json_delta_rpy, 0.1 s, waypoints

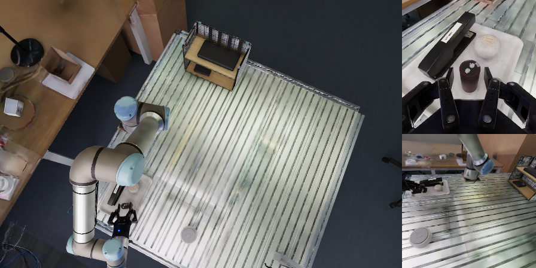R 173 -411 40, -44 74 -51, 86 52 1, 52. Camera 504 -239 1419, -11 23 -97, 90 44 0

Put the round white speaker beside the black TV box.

{"arm": {"position": {"x": 14.3, "y": -19.3, "z": 22.1}, "rotation": {"roll": -0.5, "pitch": 0.2, "yaw": -0.1}, "grip": 0.59}}
